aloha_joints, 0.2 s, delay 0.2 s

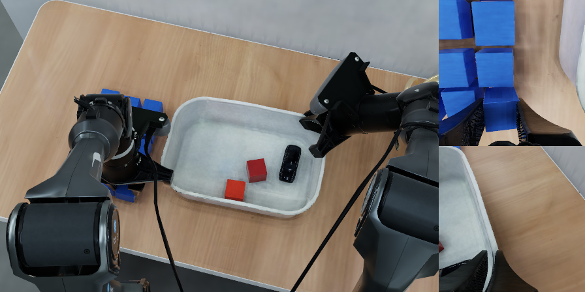R joints -10 111 -68 52 60 -105, 380 -51 68, 16 66 -73, 94 -34 -11, 10. L joints 14 85 -40 2 54 13, 198 214 37, -6 -1 -100, 3 -100 1, 31. Camera -115 -28 959, 41 11 -90, 26 -97 0
[0.244, 1.477, -0.695, 0.030, 0.936, 0.230, 0.31, -0.180, 1.942, -1.190, 0.900, 1.040, -1.833, 0.10]

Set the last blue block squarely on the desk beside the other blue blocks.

[0.248, 1.511, -0.693, 0.035, 0.908, 0.230, 0.47, -0.179, 1.942, -1.190, 0.900, 1.038, -1.833, 0.29]
